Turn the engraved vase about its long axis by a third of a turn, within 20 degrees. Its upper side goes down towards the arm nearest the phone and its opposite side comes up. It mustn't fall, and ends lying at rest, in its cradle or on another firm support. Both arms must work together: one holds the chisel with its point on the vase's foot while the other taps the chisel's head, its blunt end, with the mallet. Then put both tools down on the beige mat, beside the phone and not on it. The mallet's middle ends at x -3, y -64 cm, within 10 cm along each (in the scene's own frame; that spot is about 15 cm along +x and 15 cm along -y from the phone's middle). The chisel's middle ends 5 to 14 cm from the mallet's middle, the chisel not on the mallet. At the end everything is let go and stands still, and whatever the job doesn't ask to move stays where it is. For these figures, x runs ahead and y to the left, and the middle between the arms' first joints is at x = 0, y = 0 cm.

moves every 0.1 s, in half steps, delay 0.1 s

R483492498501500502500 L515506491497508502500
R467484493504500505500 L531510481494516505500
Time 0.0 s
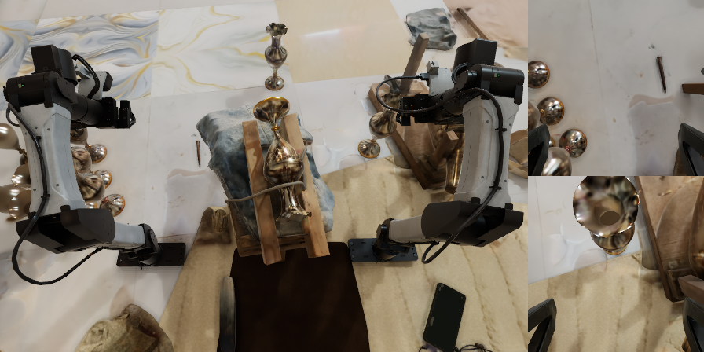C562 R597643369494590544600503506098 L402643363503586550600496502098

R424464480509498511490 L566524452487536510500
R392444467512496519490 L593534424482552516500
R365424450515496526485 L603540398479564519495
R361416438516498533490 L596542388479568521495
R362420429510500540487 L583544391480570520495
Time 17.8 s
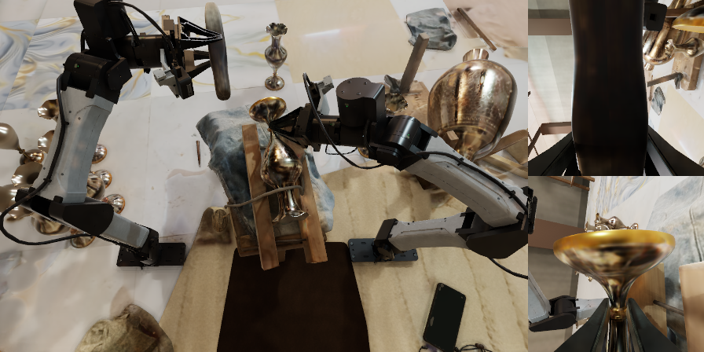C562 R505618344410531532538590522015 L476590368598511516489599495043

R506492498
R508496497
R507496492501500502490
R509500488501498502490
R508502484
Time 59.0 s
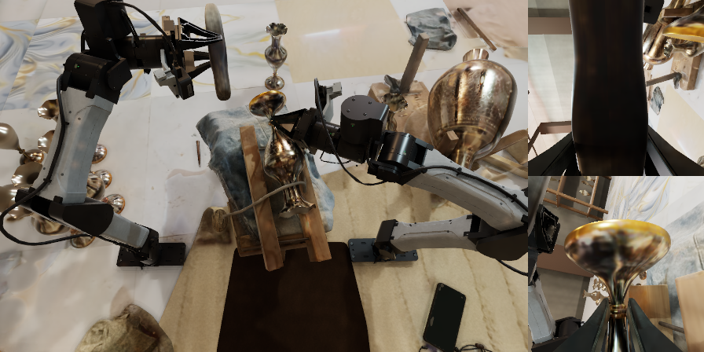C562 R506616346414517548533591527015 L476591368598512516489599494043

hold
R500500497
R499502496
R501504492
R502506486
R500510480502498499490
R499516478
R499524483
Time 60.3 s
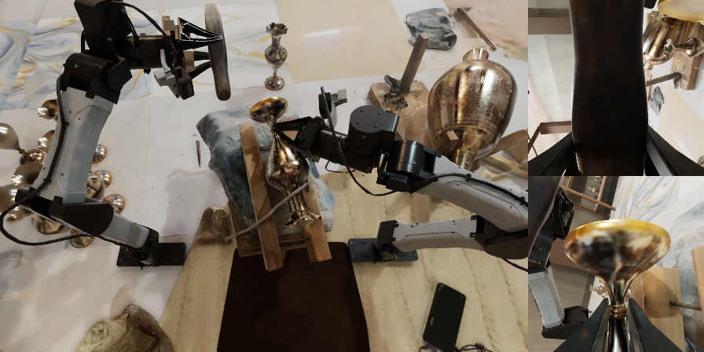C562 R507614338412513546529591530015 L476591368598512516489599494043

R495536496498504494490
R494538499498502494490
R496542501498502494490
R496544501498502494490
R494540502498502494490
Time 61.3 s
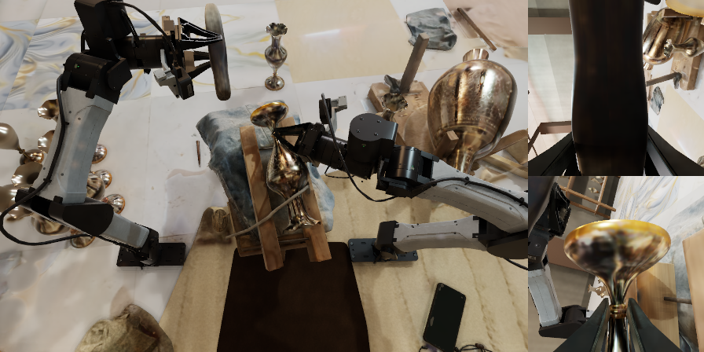C562 R507616338412512546529591531015 L476591368598512516489599494043

R494536502497502492490
R494536502497502492490
R496532501497502492490
R497522502
R498512504
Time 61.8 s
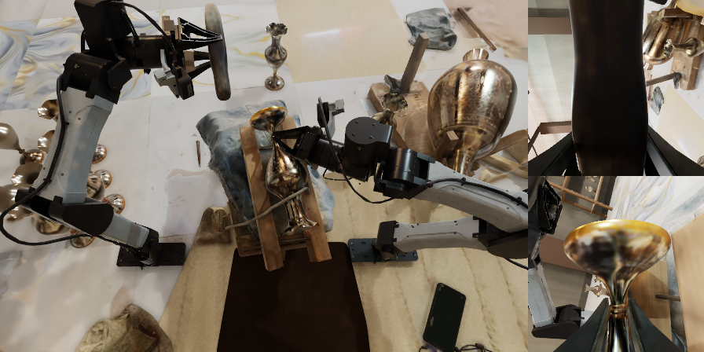C562 R507620338413515547531590530015 L476591368598512516489599494043

R500508503
R498508501
R498506501
R498506501
R498506501
R498506501
R498506501
R498506501
R498506501
R498506501
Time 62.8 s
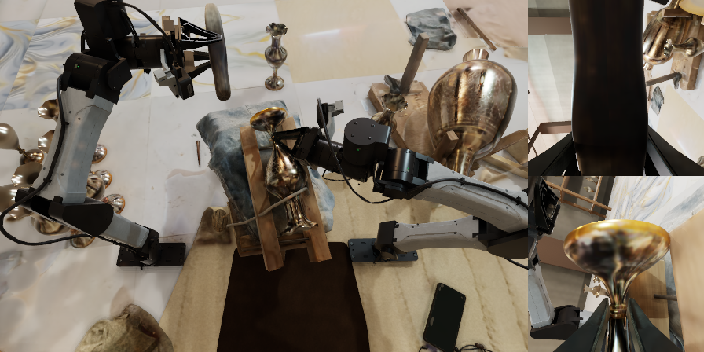C562 R507620338413515547531590529015 L476591368598512516489599494043

R500504500
R501504502
R500504500
hold
R500504500
R501504502
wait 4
R500504500
R500504500500500497515
R500506500500500497515
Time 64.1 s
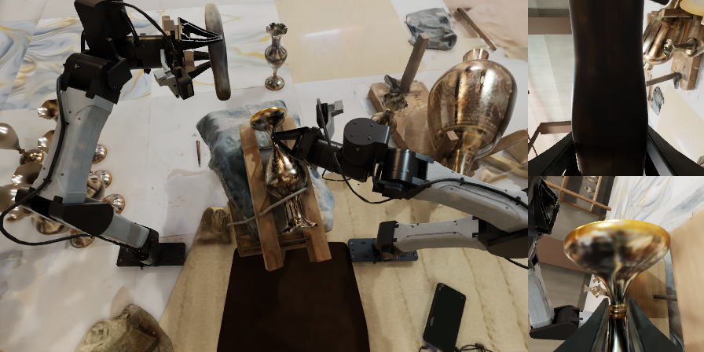C562 R507620338413515547531590529016 L476591368598512516489599494043

R500506500500500497513
R502512499
R506514495501498494500
R514512492
R526504485502498496505
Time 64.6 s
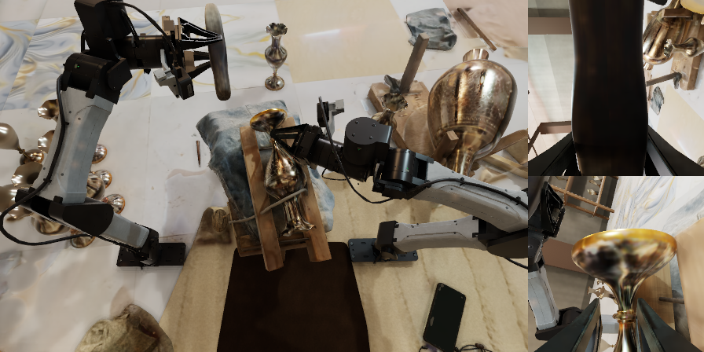C562 R507619338413512547529591529029 L476591368598512516489599494043

R536498478503496498505
R543488474500498493510 L503504510498498501490
R545482470499498488507 L507508520
R543472500490502493510 L515518546498494501490
R546460530484506505507 L522530571497490502490
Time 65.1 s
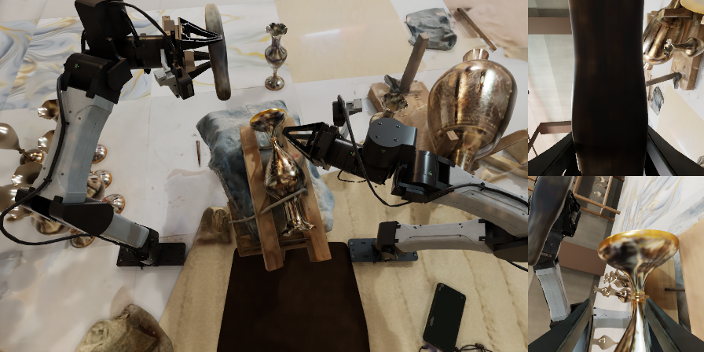C562 R514611334412509547526592530042 L476592369598512516489599494043

R542464584475506520509 L529538594498484501490
R531470615469500532506 L534538600498482501490
R506482629464482538508 L533534598503482500490
R478480625466462544506 L533534598503482500490
R457494619469442542509 L530532598506480498490
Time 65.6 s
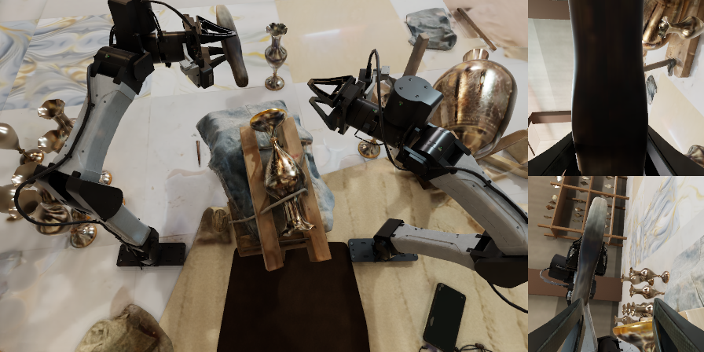C562 R525607364419502559510599510056 L481602387596515524487599489043

R452496605478430540506 L532528597508480497490
R459490562491432535505 L531522592509480495490
R468474524504438528500 L529522591509480495490
R479460486512454519500 L523514573509484495490
R488454471514468512500 L517500555509486495490
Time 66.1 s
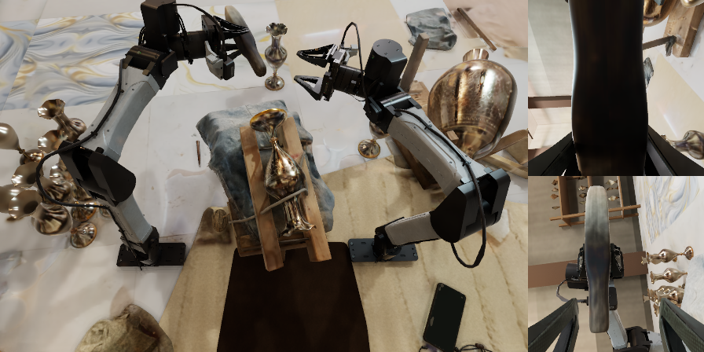C562 R520615386407496538492599493063 L486611402593516533487598488043

R494464472512480506500 L510482530511492494490
R497476482508488504500 L508470514511494494490
R500486490506492501500 L505470506511498494490
R500490493503494500500 L506476505509498495490
R501492494 L505480504506498495490
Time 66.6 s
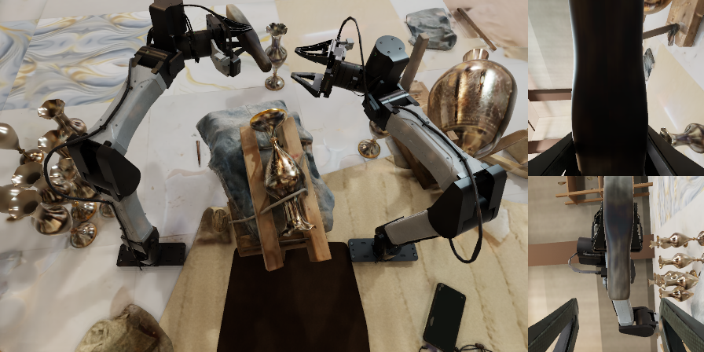C562 R519610383404490527488599497063 L487612407592515537488599489043

L505482504506498495490
L504484505505498496490
R500504503 L502488503
R500504503 L502494503
R500504503
